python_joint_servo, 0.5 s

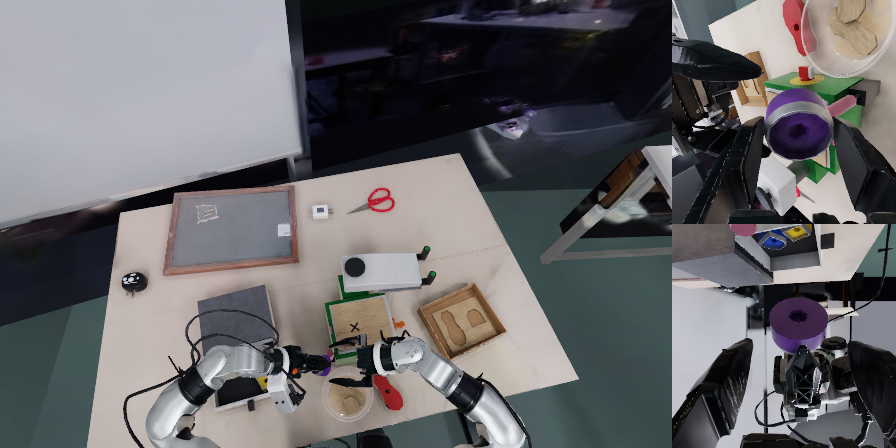R joints -66 -71 54 -23 -107 -23 -43, 232 -4 206, -3 89 -45, -100 -3 1, 65. L joints -57 70 -39 -19 -3 -38 -60, 229 32 193, 8 -72 -69, -2 69 -72, 44. Camera 73 -4 1067, 50 1 -87, 3 -100 1
right.servo_j([-1.150, -1.236, 0.943, -0.399, -1.874, -0.409, -0.757])
right.gripper.move(0.065)
left.servo_j([-0.991, 1.215, -0.676, -0.323, -0.059, -0.657, -1.050])
left.gripper.move(0.044)

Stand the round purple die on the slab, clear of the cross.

right.servo_j([-1.234, -1.187, 1.096, -0.400, -1.866, -0.359, -0.664])
right.gripper.move(0.066)
left.gripper.move(0.030)
